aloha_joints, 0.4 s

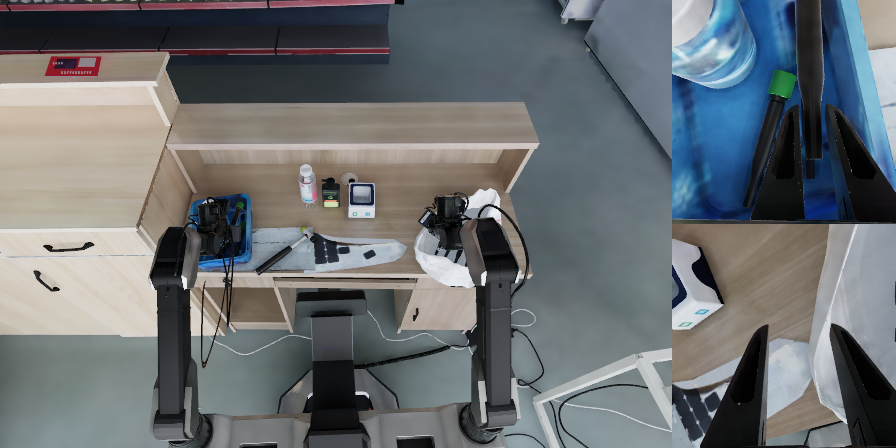R joints 3 131 -76 -16 -1 40, 542 -309 151, 68 4 -73, -44 -78 -45, 34. L joints -1 141 -86 -15 -5 4, 570 322 111, 67 -8 -74, -12 -99 0, 14. Camera -114 -12 1153, 55 0 -83, -3 -100 -2
[-0.009, 2.465, -1.504, -0.262, -0.079, 0.077, 0.14, 0.052, 2.289, -1.331, -0.281, -0.013, 0.700, 0.32]

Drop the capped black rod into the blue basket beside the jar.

[0.020, 2.537, -1.515, -0.319, -0.099, 0.106, 0.43, -0.123, 2.454, -1.498, -0.198, 0.019, 0.531, 0.32]
